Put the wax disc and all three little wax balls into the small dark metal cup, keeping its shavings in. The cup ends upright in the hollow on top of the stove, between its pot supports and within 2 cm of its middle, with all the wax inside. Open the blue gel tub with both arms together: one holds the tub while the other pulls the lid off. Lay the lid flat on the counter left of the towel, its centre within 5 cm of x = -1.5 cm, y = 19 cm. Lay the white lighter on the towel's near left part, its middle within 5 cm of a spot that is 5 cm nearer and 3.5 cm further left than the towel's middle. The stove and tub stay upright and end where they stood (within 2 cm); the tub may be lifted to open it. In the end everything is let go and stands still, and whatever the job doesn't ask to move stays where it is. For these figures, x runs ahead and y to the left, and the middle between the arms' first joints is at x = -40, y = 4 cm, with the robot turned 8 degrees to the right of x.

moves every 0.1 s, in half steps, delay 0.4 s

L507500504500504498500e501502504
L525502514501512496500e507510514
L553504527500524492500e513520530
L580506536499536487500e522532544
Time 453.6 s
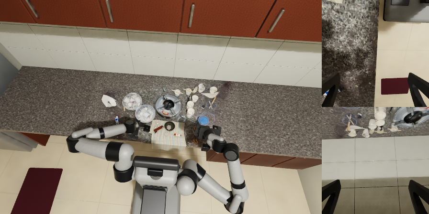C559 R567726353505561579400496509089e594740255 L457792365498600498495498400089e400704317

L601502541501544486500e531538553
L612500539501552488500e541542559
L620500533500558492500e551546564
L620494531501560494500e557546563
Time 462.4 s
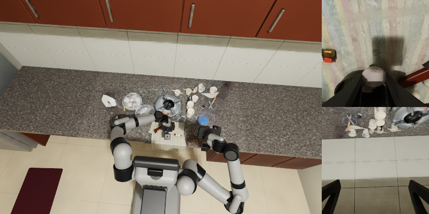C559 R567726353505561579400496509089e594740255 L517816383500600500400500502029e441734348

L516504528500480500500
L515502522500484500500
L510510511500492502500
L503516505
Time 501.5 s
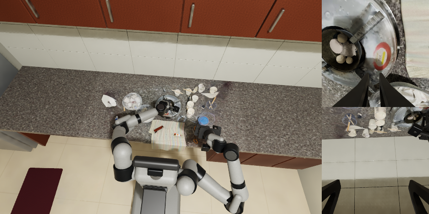C559 R567726353505561579400496509089e594740255 L511796418507597524469525408013e442733349

L488490483
L491492486
L493492488
L493494488
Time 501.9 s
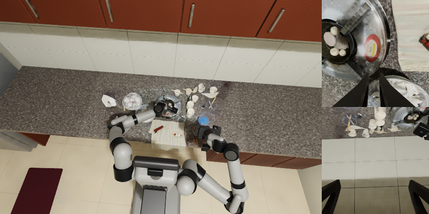C559 R567726353505561579400496509089e594740255 L508793414507597524469525408013e437732348

L495494488
L494492490
L494492490
L496496493
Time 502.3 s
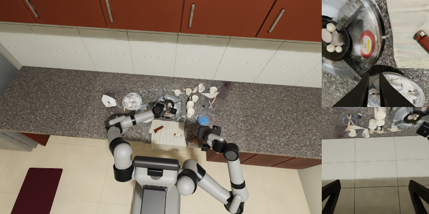C559 R567726353505561579400496509089e594740255 L506792412507597524469525408013e434731347

L497498495
L499498496
L501498496
L501498496
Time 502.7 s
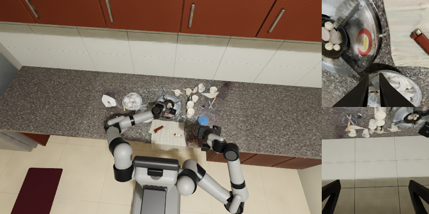C559 R567726353505561579400496509089e594740255 L505791410507597524469525408013e433730347

L501498496
hold
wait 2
Re500500500
R501498504501500504500e501500502
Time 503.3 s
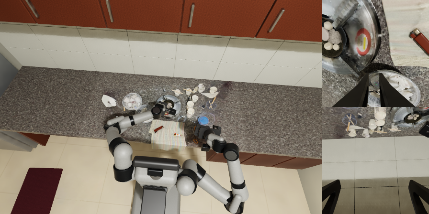C559 R567726353505561579400496509089e594740255 L505791410507597524469525408013e432730347

R502494511500500510500e504500507
R503490515500500516500e507500512
R505480522503502521500e506502516
R502480525502502525500e508502518
R502476527501502529500e509502521
R505474532502502533500e510500525
